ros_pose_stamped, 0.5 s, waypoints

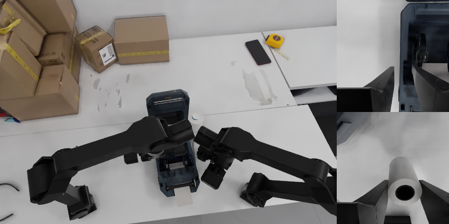R 95 -187 88, -2 -4 -100, 79 -61 0, 27. L 137 38 173, 19 5 -98, 13 -99 -2, 20. Camera -81 3 851, 48 -2 -88, -6 -100 -1
right_pose: {position: {x: 0.0955, y: -0.1872, z: 0.0877}, orientation: {x: 0.896, y: 0.443, z: -0.018, w: 0.012}}
right_gripper: {position: 0.0272}
left_pose: {position: {x: 0.1366, y: 0.0382, z: 0.1734}, orientation: {x: -0.993, y: -0.062, z: -0.097, w: 0.018}}
left_gripper: {position: 0.0198}

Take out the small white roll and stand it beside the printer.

right_pose: {position: {x: 0.0975, y: -0.1898, z: 0.0630}, orientation: {x: 0.897, y: 0.441, z: -0.033, w: 0.014}}
right_gripper: {position: 0.0139}
left_pose: {position: {x: 0.1366, y: 0.0383, z: 0.1733}, orientation: {x: -0.993, y: -0.062, z: -0.097, w: 0.019}}
left_gripper: {position: 0.0215}
